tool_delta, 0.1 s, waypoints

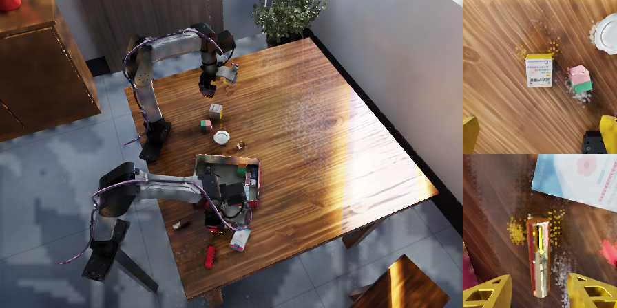R -47 1031 394, 9 100 0, -14 1 -99, 38. L -74 911 908, 9 100 -3, -24 0 -97, 93. Camera 1084, -1 84 54, 100 1 0

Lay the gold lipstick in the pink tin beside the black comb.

R498496526500498498499 L500500500500500499501
